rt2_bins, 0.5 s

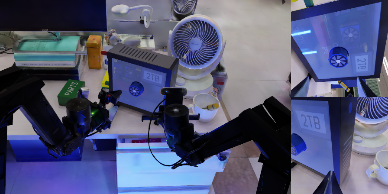R 402 -81 141, 97 15 -20, 15 -99 -1, 0. L 410 80 132, 89 -46 -8, -1 -19 98, 66. Camera -246 -40 699, 77 4 -64, 9 -99 5

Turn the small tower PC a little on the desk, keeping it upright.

0 128 128 129 129 127 128 255 136 117 126 109 130 125 62
